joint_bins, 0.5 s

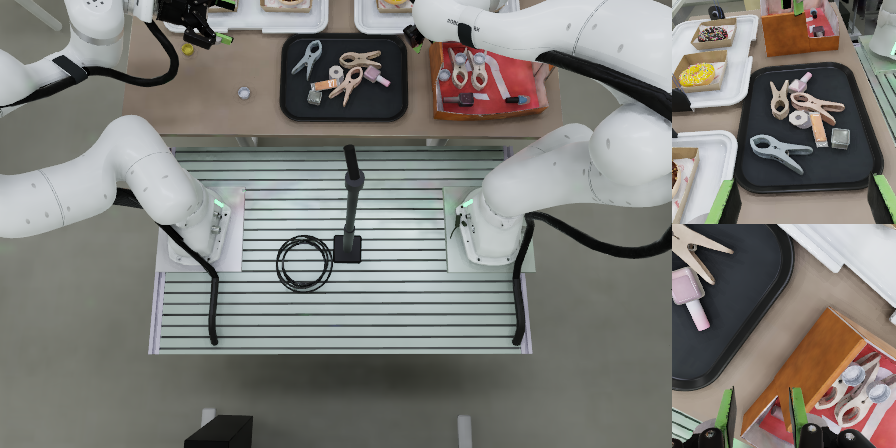R joints 32 -25 0 -145 -1 121 -2, 346 -192 158, 0 0 -100, 58 -81 0, 41. L joints -54 -58 59 -157 -21 127 96, 352 251 216, -2 -90 -44, -100 2 0, 88. Camera -315 8 1108, 22 1 -98, 1 -100 -1

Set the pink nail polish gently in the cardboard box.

144 150 135 133 132 145 106 120 128 128 128 128 128 128 128 255
